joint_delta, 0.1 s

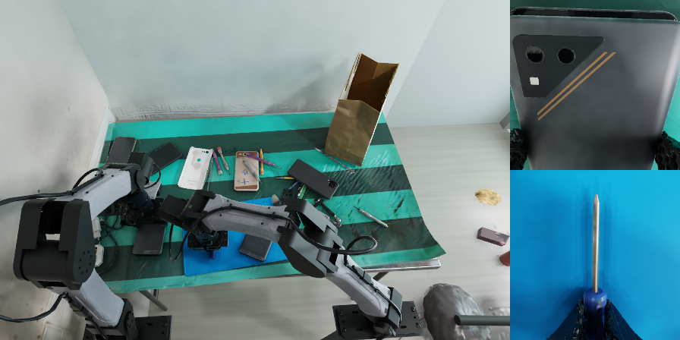R joints 64 137 115 -66 5 64, 216 106 16, 9 -1 -100, -1 -100 1, 14. L joints -6 99 60 -51 0 -3, 286 281 22, -2 0 -100, -5 -100 0, 81. Camera -109 5 864, 56 -3 -83, -6 -100 0

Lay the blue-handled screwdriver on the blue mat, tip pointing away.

R505498512479487501516 L497500503496495497513
